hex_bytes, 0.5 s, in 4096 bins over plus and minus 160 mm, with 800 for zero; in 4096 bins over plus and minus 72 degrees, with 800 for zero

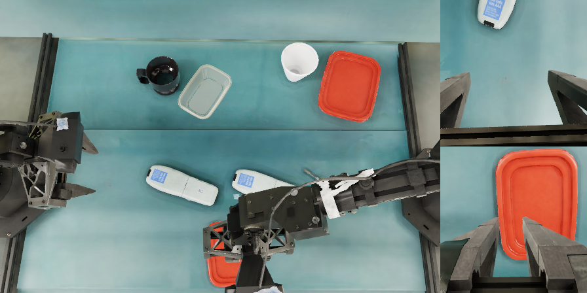R 47 763 20, 1 97 -24, -100 0 -5, 20. L -230 678 159, 46 89 1, 2 0 -100, 66. Camera 835, 0 96 29, 100 0 0

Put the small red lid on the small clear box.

8078088038047FD7FDAFB80080080080080080001E
